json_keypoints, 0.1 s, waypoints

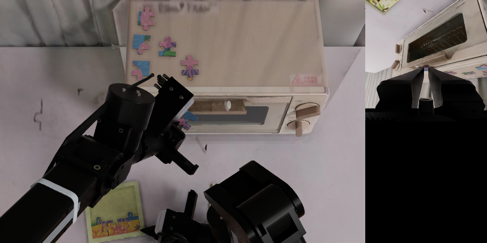R 271 61 12, 23 91 -34, -97 24 0, 0. L 392 1 226, 49 -50 -71, 71 71 0, 7. Camera 7 3 1112, 41 -1 -91, -3 -100 0
{"right": {"points": [244.3, -48.8, 53.1, 281.2, 58.2, 12.1, 261.8, 63.0, 12.0]}, "left": {"points": [332.3, 60.2, 312.1, 401.1, 10.3, 226.3, 381.9, -9.0, 226.4]}}

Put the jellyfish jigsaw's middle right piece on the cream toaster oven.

{"right": {"points": [243.6, -48.2, 54.2, 280.7, 58.4, 12.0, 261.3, 63.3, 12.1]}, "left": {"points": [363.7, 15.8, 338.1, 441.3, -17.0, 252.1, 431.4, -34.4, 252.1]}}
